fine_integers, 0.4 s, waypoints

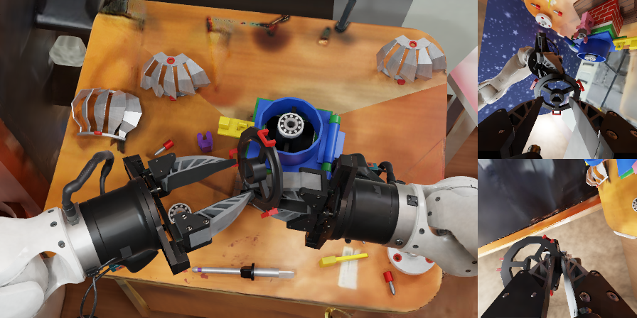R 352 -7 213, 15 97 17, -35 21 -91, 13. L 353 20 255, 41 -91 -8, 88 41 -25, 45. Camera 95 19 924, 39 -1 -92, -2 -100 0
35172,-682,21259,-13553,3797,1950,1262,35318,1989,25459,7672,15911,-10502,4525

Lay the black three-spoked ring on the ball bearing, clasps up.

35167,-675,21259,-13560,3805,1940,0,36067,486,25335,7762,15897,-10388,4498
